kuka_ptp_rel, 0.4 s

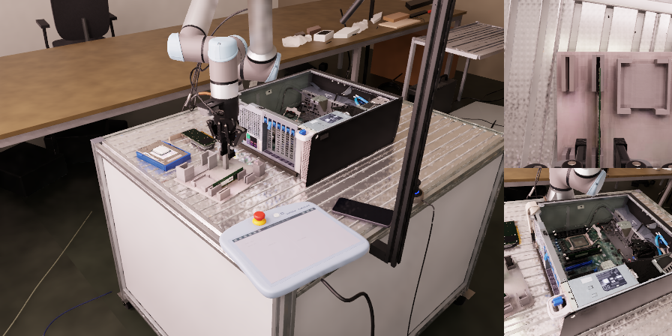R joints 38 -69 98 -122 -87 -151, 485 -388 119, 3 0 -100, -99 -15 -3, 24. Camera 1422 -1109 746, -65 57 -50, 66 76 0

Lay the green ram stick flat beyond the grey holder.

PTP_REL {A1 0.05, A2 1.62, A3 1.57, A4 -3.23, A5 0.00, A6 0.13}
GRIP(24.4)
